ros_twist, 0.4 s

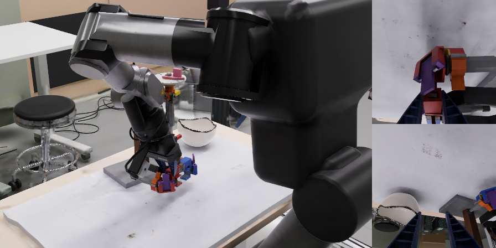R 336 -250 159, 49 19 -85, -37 93 -1, 33. L 352 33 92, 1 -35 -94, 98 17 -5, 22. Camera -554 884 768, 65 -65 -40, -71 -70 0

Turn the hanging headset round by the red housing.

right_twist: {linear: {x: 0.000, y: 0.000, z: 0.000}, angular: {x: 0.00, y: 0.00, z: 0.00}}
right_gripper: {position: 0.033}
left_twist: {linear: {x: 0.015, y: 0.014, z: 0.001}, angular: {x: 0.03, y: 0.00, z: -0.33}}
left_gripper: {position: 0.000}
